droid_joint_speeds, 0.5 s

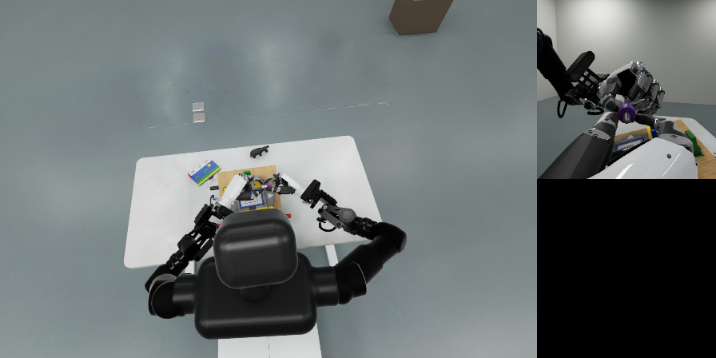R joints 44 -41 15 94 -32 -6 31, 385 -53 219, -15 97 19, 99 14 4, 16, tips -3 145 196, -3 166 211, -20 118 166, -41 123 160, -62 131 156. L joints -18 12 -55 -103 108 6 -2, 379 -38 232, 8 -99 -15, 77 -3 64, 16, tips 13 122 200, 15 160 215, 27 115 170, 49 119 164, 70 124 158. Camera -108 -35 1151, 49 -3 -87, -8 -100 -1

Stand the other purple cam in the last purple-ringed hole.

[0.00, 0.00, 0.00, 0.00, 0.00, 0.00, 0.00, 1.00, 0.000, 0.000, 0.000, 0.000, 0.000, 0.000, 0.000, 0.000, 0.000, 0.000, 0.000, 0.000, 0.000, 0.000, 0.000, -0.02, -0.02, 0.01, 0.03, 0.00, 0.00, 0.01, 0.85, 0.000, 0.000, 0.000, 0.000, 0.000, 0.000, 0.000, 0.000, 0.000, 0.000, 0.000, 0.000, 0.000, 0.000, 0.000]
